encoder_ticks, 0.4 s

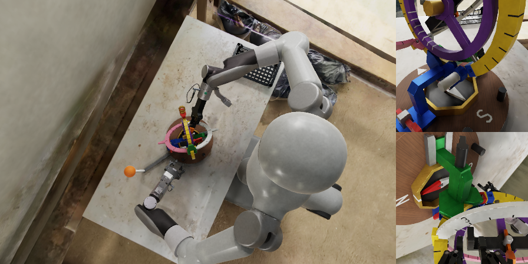R joints 44 52 -67 -93 -96 -47 -26, 366 -57 174, -2 81 -59, -56 48 68, 20. L joints -41 42 75 -52 -36 -30 -67, 354 153 63, -13 -86 -50, -99 15 0, 31. Camera 256 127 1434, 6 -12 -99, -91 -42 0
2554,2642,1290,993,953,1516,1757,20,1578,2528,2903,1454,1641,1702,1285,31

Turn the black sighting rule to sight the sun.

2545,2621,1284,1006,947,1531,1761,0,1578,2528,2903,1454,1641,1702,1285,32
